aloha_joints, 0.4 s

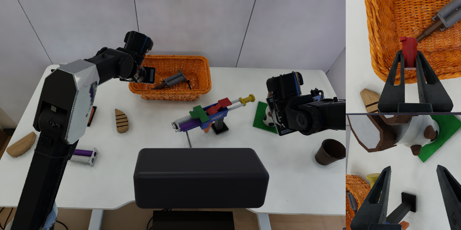R joints 17 107 -52 0 -22 84, 387 -283 134, 63 -21 -75, -76 -34 -55, 55. L joints -23 143 -119 28 10 -14, 541 132 123, 62 -7 -78, -11 -99 -1, 15. Camera -39 20 694, 59 1 -80, 1 -100 0
[-0.405, 2.494, -2.074, 0.495, 0.175, -0.236, 0.16, 0.298, 1.873, -0.909, -0.006, -0.384, 1.460, 0.57]

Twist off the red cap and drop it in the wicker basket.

[-0.393, 2.745, -2.363, 0.555, 0.188, -0.266, 0.03, 0.311, 1.952, -0.898, 0.300, -0.732, 1.544, 0.76]
